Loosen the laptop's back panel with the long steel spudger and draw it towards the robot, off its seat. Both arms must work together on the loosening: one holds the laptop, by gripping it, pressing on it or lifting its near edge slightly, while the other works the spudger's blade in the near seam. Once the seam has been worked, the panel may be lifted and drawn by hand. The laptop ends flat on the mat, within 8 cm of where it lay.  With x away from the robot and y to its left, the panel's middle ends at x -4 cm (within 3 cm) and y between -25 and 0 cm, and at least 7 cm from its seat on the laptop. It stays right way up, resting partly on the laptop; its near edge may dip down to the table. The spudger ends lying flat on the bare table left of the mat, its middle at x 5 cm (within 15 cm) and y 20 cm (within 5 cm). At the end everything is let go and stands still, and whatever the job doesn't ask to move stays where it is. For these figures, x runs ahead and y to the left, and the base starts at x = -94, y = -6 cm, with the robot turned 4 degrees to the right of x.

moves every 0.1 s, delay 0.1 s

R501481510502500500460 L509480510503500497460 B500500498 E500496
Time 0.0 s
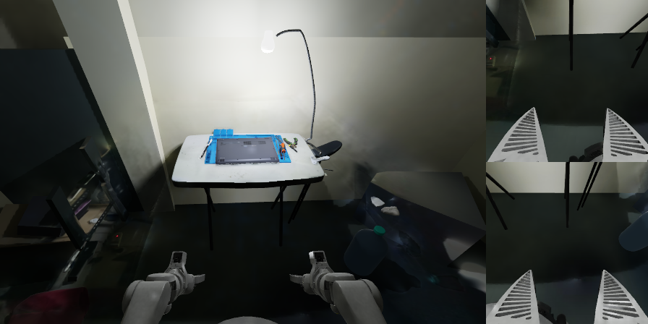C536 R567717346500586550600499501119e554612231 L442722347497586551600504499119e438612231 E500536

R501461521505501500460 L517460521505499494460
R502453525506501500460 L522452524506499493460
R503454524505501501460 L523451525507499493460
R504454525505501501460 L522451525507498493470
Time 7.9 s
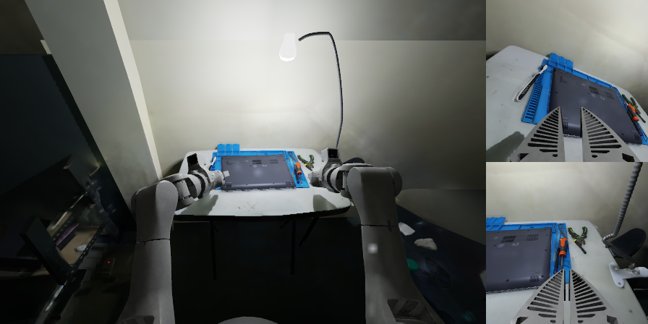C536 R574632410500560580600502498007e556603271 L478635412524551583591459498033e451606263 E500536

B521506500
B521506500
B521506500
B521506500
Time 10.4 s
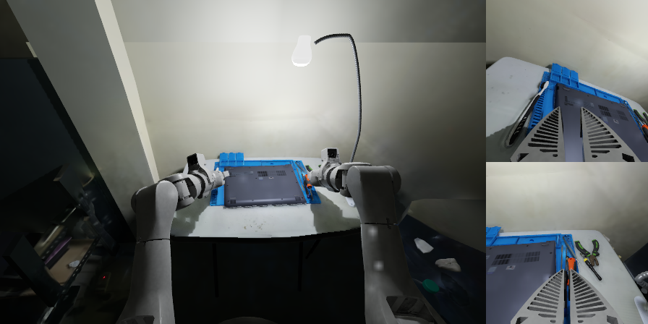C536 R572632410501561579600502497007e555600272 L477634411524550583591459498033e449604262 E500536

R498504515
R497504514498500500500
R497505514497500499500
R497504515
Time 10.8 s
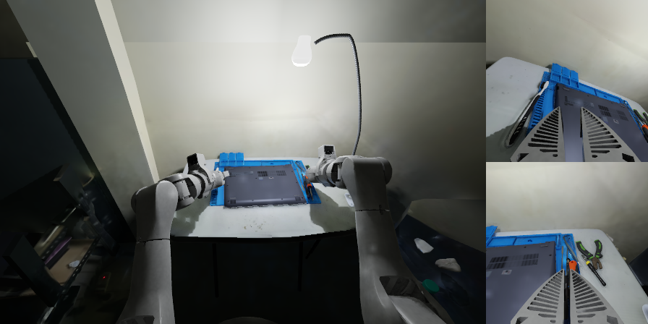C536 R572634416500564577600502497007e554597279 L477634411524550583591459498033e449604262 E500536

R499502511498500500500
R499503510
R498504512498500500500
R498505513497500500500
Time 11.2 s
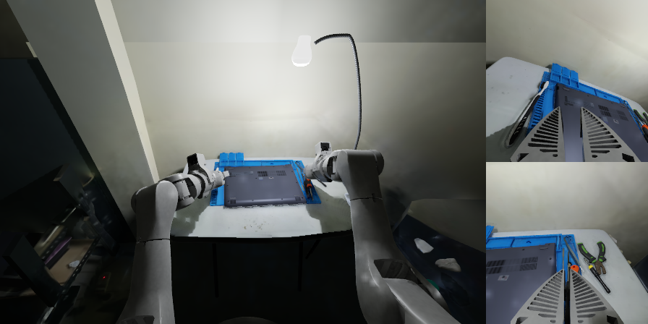C536 R571636421500566575600503497007e554594284 L477634411524550583591459498033e449604262 E500536

R498504515
R498503515498500499500
R498504514497499499500
R498503515
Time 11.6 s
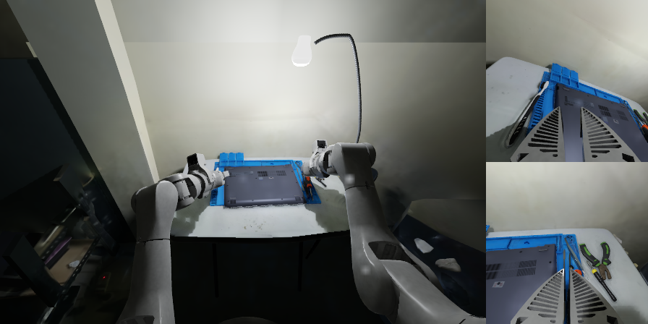C536 R570638426500569572600503498007e554589290 L477634411524550583591459498033e449604262 E500536

R499502511
R498504510498500500500
R498506511
R498504513498500500500
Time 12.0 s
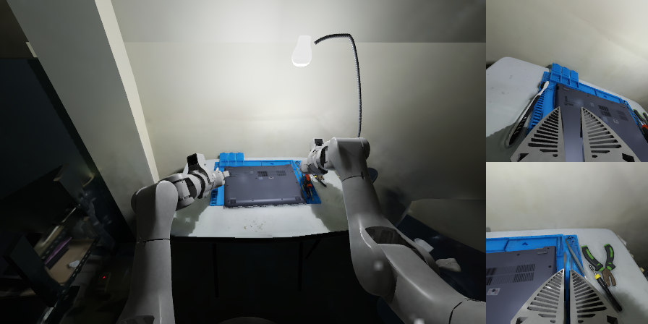C536 R570640431500570571600503498007e554585295 L477634411524550583591459498033e449604262 E500536

R499505511498500499500
R499503511498500499500
R499503509
R499502509499500499500
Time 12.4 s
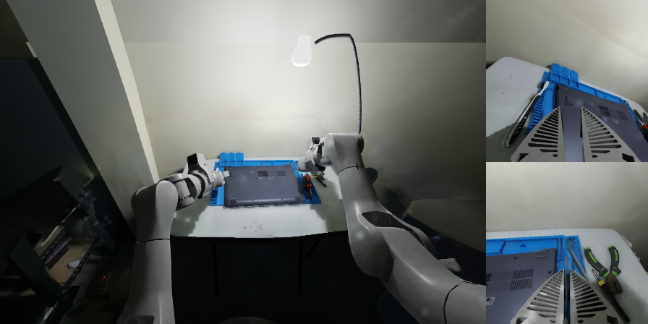C536 R569642435499572569600503498007e554580300 L477634411524550583591459498033e449604262 E500536

R499504507498500499500
R499502506
R500502504
R500504502
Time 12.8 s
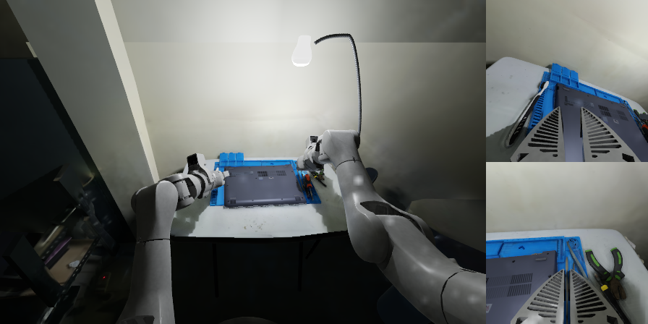C536 R569643437500573568600503498007e554577303 L477634411524550583591459498033e449604262 E500536

R500506501499499499500
R500505501
R501504502
R500504502499500500500
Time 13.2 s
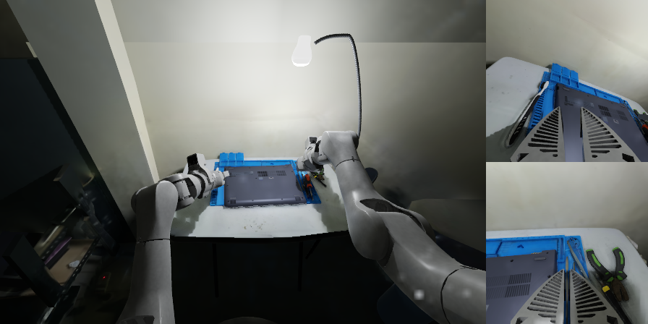C536 R569645438499574567600503498007e554576304 L477634411524550583591459498033e449604262 E500536

R500504501
R500502501
R500503501
R500503501
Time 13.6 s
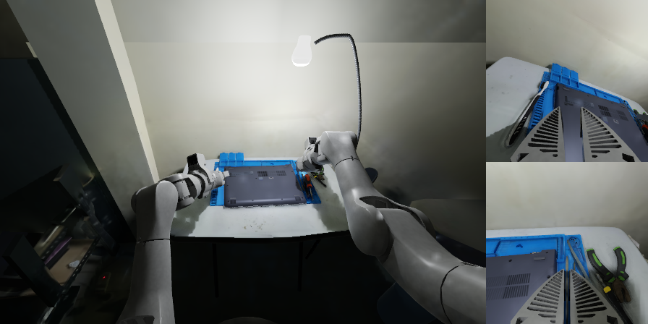C536 R569646438499574567600503498007e554574305 L477634411524550583591459498033e449604262 E500536

R500503500499500500500
R500503500
R500502501
R500503501
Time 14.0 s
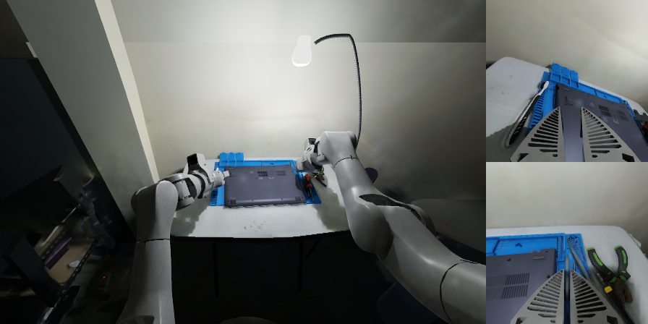C536 R569647438499575566600503498007e554573305 L477634411524550583591459498033e449604262 E500536

R500503501
R500503501499500499500
R500502501
R500502501
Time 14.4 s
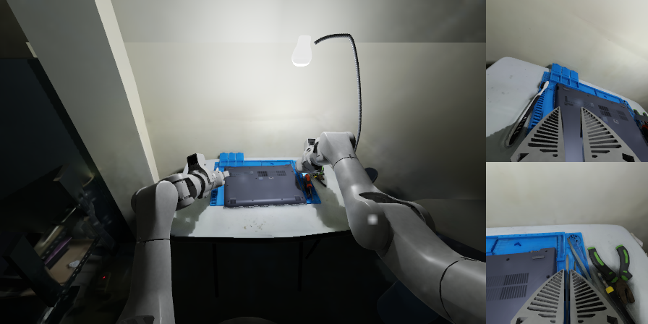C536 R569648439499575566600503498007e554572306 L477634411524550583591459498033e449604262 E500536

R501502500
R501502500
hold
hold
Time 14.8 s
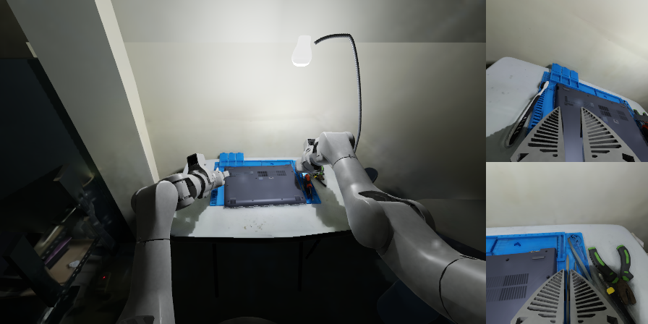C536 R569649439499575566600503498007e554572306 L477634411524550583591459498033e449604262 E500536

hold
hold
hold
hold
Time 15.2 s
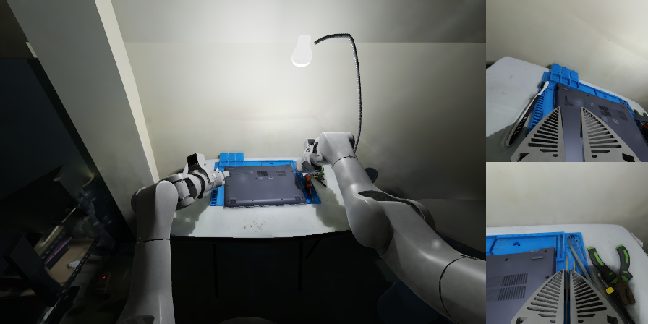C536 R569649439500575566600502498007e554572306 L477634411524550583591459498033e449604262 E500536

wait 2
R500501500
R500502500
hold
R500502500
R500502501
hold
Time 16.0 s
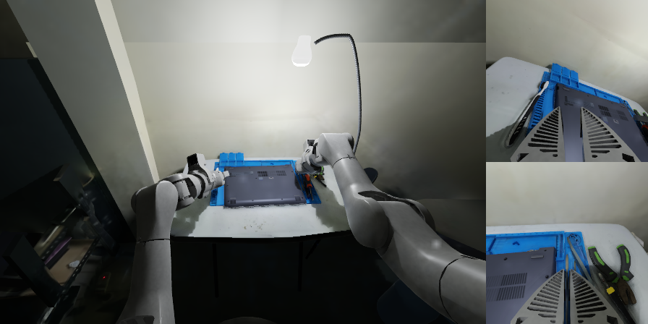C536 R569650439500576566600502498007e554572307 L477634411524550583591459498033e449604262 E500536

R501501501
R501502500
R500503500
R500503500
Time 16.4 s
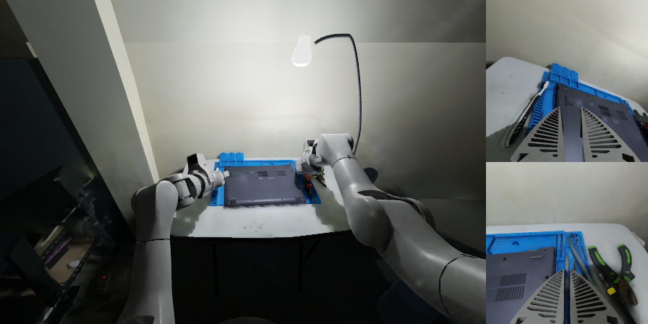C536 R569650439500575566600502498007e554571307 L477634411524550583591459498033e449604262 E500536

R501503499
R501502500
R500503499
R500504499
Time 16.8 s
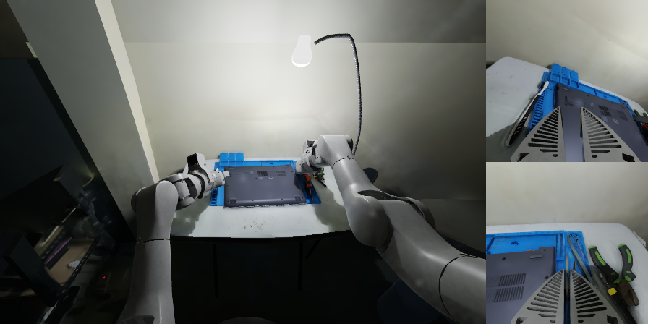C536 R569651440500575566600502498007e554571307 L477634411524550583591459498033e449604262 E500536

R501504499
R501505498
R500500500
hold
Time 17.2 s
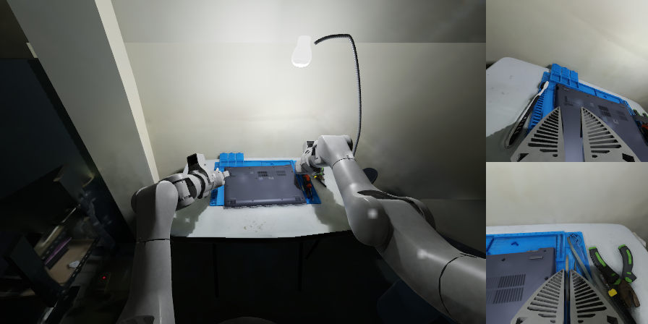C536 R569651440500575566600502498007e554571307 L477634411524550583591459498033e449604262 E500536

hold
hold
R500502499
R500502499
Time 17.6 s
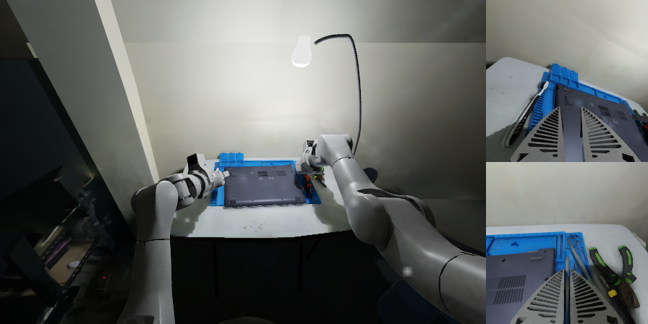C536 R569651440500575566600502498007e554571307 L477634411524550583591459498033e449604262 E500536

R500502499
R500502499501500500495
R500502500501500500495
R500503499
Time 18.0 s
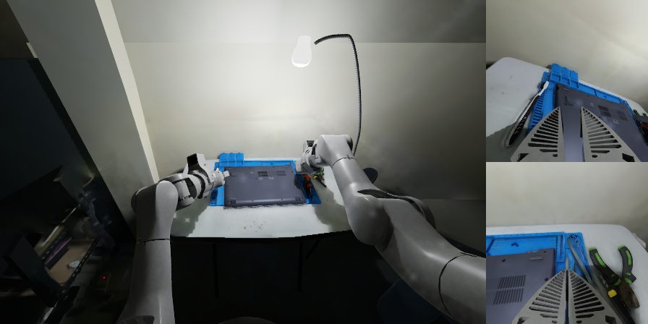C536 R569651440500575567600502498000e554571307 L477634411524550583591459498033e449604262 E500536

R500503499
R500503498
R500498496
R500494493
R500490491
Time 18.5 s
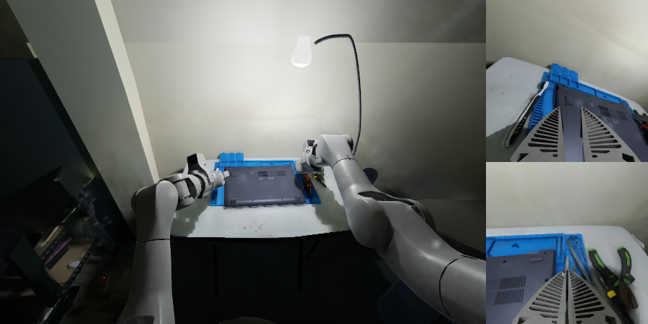C536 R569648440500574567600502498000e554572306 L477634411524550583591459498033e449604262 E500536

R500487491
R500485491
R500486491
R499494493
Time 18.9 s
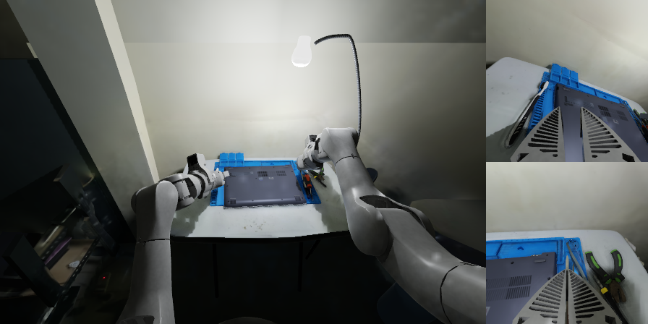C536 R569641437500574567600502498000e554575304 L477634411524550583591459498033e449604262 E500536

R499501496
R499504497
R499503497
R499503497
R499503498
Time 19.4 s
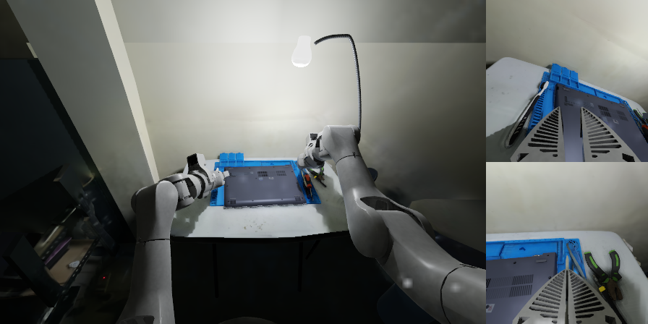C536 R569640437500574567600502498000e554575304 L477634411524550583591459498033e449604262 E500536

R499504498
R499503498
R499502498
R499502498
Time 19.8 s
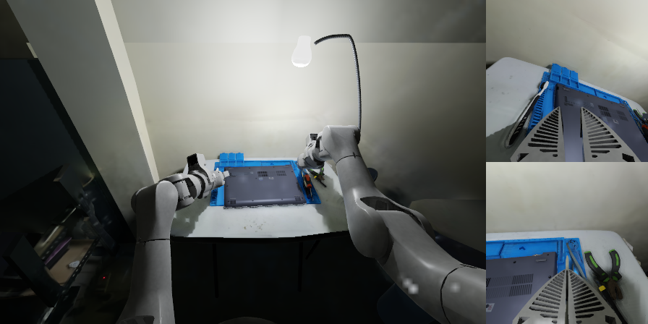C536 R569641437500574567600502498000e554575304 L477634411524550583591459498033e449604262 E500536

R499503498
R499504498
R499504498
R499503498
R499502498
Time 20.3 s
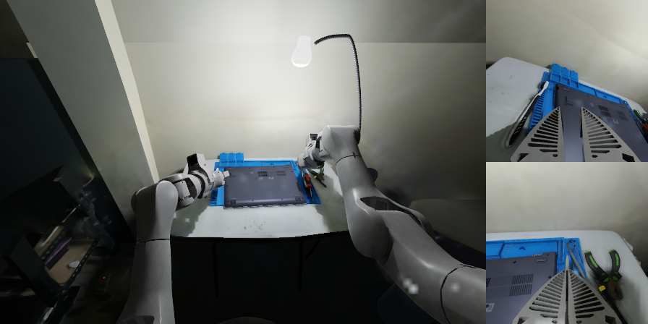C536 R569641437500574567600502498000e554575304 L477634411524550583591459498033e449604262 E500536

R499502498
R499503498
R499504498
R499503498
R499503498
R499503498
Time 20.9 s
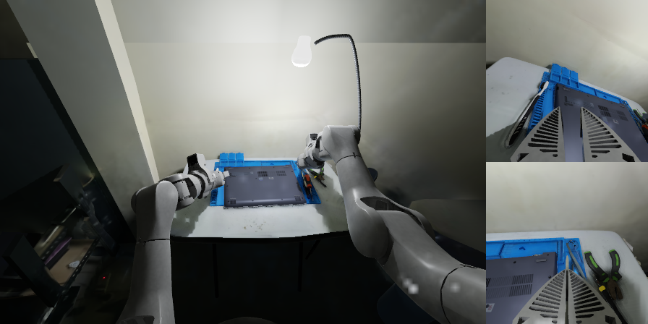C536 R569641437500574567600502498000e554576304 L477634411524550583591459498033e449604262 E500536

R499503498
R499503498
R499503498
R499502499
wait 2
R497500494500499500500 L500501502
R494500489501498500500 L499503503
R493502486501497501500 L499502505
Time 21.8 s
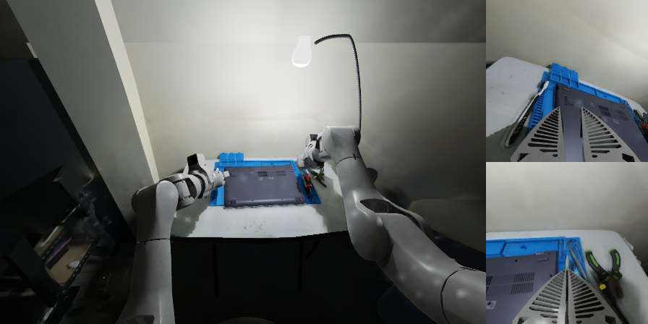C536 R568640435499574567600502499000e554578302 L477634412524551583591459498033e449604263 E500536

R494503485501497501500 L500502505499500500500
R494503485501497500500 L499502506e488498507
R493503485501497500500 L498503505e486498506
R493503485501498501500 L496503505
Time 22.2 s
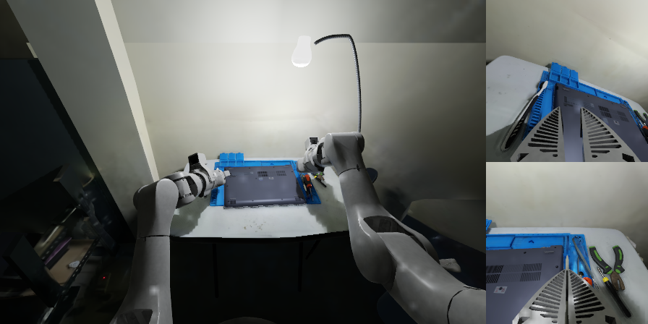C536 R566640430496572569600502504000e555584296 L476635413524551582591459499033e447603265 E500536

R493502485501498501500 L499502505499500500500
R491503485501498500500 L501502505
R491503486 L500502505e491498506
R491504486501499500500 L500503505e490498505
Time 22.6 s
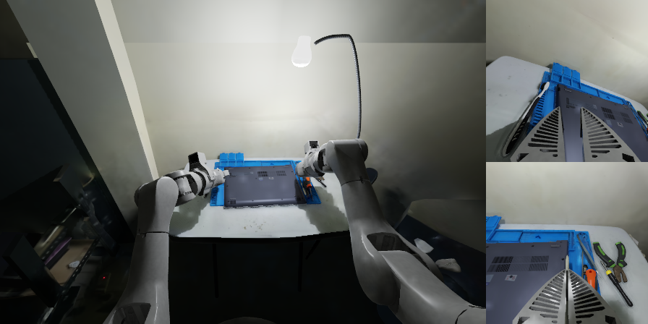C536 R562640424494571570600502506000e555590290 L477636415525552582591458499033e445603267 E500536

R492503487 L497503506499499500500
R492504486501499500500 L500502505
R492503486 L501501505
R492503486501499500500 L500502505e492497506
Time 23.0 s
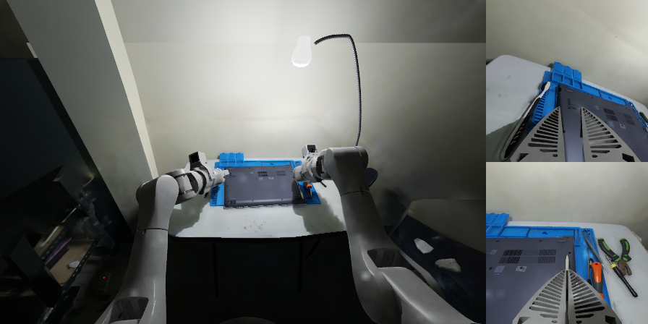C536 R559641419493570571600502507000e553593285 L476638417524553581591459500033e443602269 E500536

R492502487 L500502506e491497506
R493503487 L497503505499500500500
R492503487500500500500 L499502505
R491503487 L499502505
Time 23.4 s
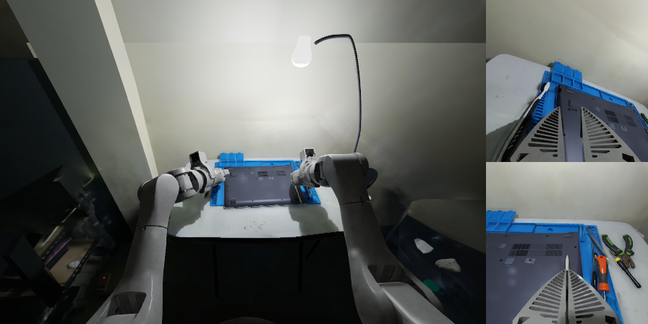C536 R555641415492569572600502508000e552596279 L476639419525553581591458500033e441601271 E500536

R492503487501500500500 L500503505
R492503487 L499502505
R492503488 L499502505499500500500
R491502488501500500500 L499502506
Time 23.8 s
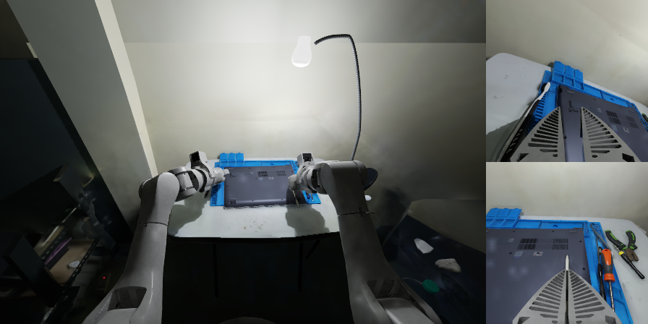C536 R552641410492568573600502509000e550599274 L476640421525554581591458500033e441600272 E500536

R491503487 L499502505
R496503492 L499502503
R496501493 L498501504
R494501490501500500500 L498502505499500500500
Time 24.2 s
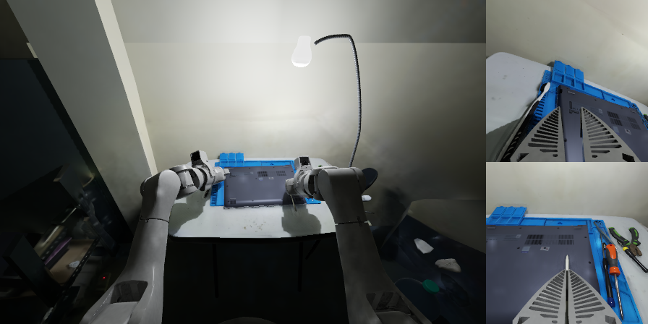C536 R549642406492567574600502509000e548600269 L476641422525554580591458500033e441599275 E500536

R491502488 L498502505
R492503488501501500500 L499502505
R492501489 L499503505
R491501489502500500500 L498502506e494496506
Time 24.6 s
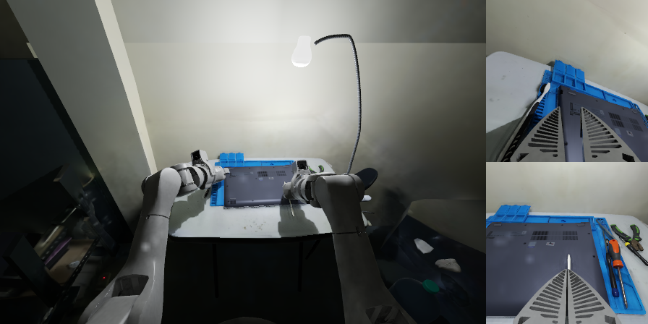C536 R545643401492567574600502508000e546602264 L476642424525555579591458501033e440598277 E500536

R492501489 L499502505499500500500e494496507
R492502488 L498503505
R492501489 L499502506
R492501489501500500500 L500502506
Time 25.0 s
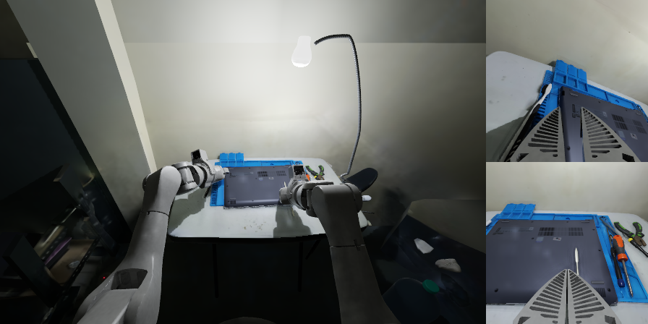C536 R541643396492566575600502509000e544603258 L475643426525556579591458502033e439597279 E500536

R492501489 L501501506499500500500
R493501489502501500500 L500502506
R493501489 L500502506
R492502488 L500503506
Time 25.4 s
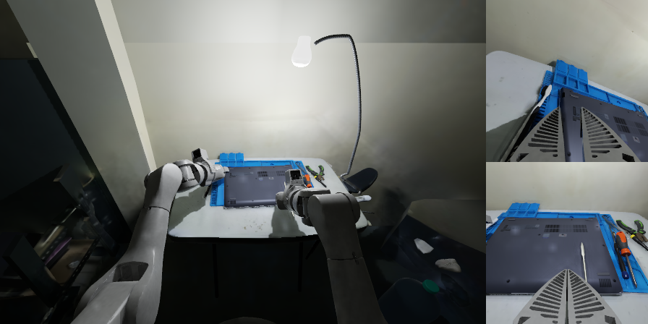C536 R538644392492564576600502508000e542603253 L475644428525557578590457502033e438595281 E500536

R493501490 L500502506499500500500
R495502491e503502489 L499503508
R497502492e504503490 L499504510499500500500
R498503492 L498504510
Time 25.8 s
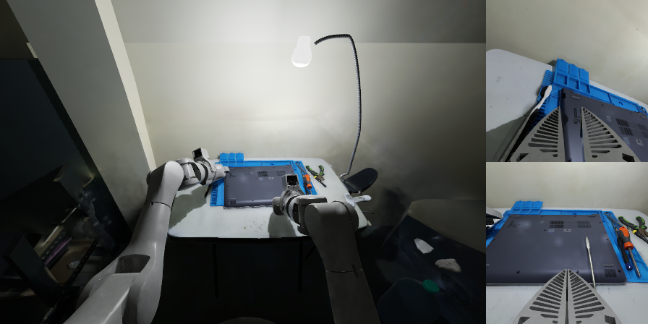C536 R536645387493564576600502508000e541604248 L475646431525558577590457503033e438593284 E500536

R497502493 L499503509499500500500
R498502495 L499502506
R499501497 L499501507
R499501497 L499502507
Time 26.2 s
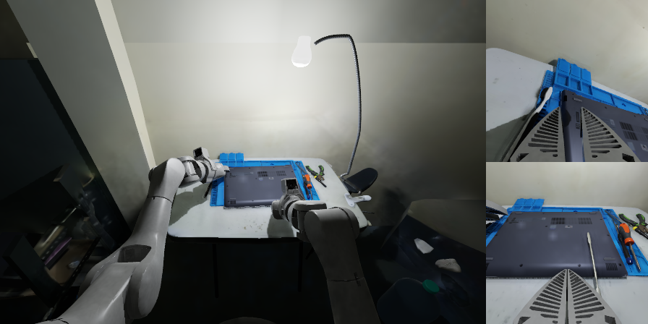C536 R534646385493565576600502508000e541604245 L475647433525559577590457503033e438591288 E500536

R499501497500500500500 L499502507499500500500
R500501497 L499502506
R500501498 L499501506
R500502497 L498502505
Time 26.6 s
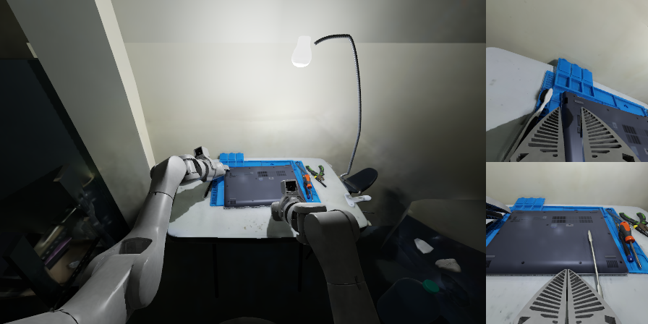C536 R534647384492565576600502508000e541604244 L475648436526560576590457504033e438589290 E500536

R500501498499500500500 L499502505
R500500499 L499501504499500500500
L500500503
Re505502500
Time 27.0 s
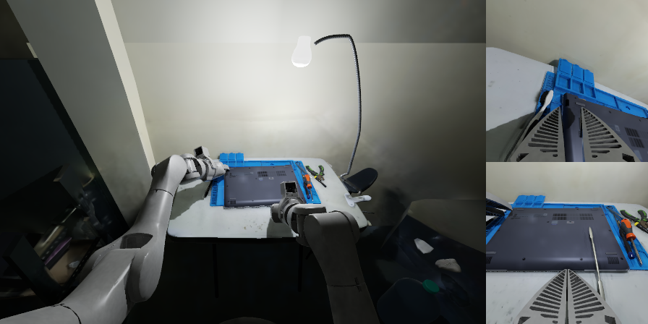C536 R534648383492565575600502509000e541604244 L475649437526560576590457504033e437588292 E500536

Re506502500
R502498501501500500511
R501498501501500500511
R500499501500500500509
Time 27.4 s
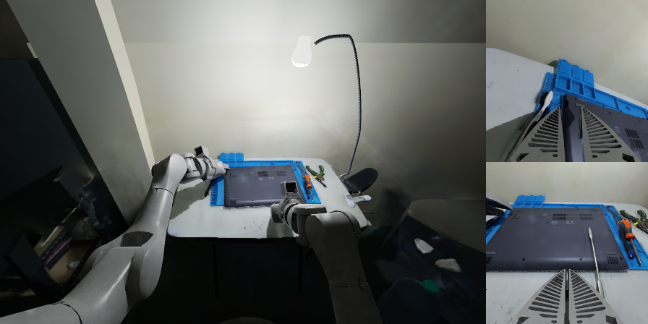C536 R534647382492565575600502508009e542605244 L475649437526560576590457504033e437587292 E500536

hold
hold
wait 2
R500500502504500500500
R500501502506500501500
